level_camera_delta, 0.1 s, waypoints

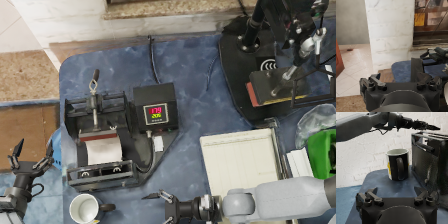R -79 1104 67, -94 34 -6, -3 9 100, 89. L -409 1012 278, 4 28 96, 100 -1 -4, 89. Camera 1172, 0 94 35, 100 0 0

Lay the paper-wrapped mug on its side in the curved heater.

R480498505501499495461
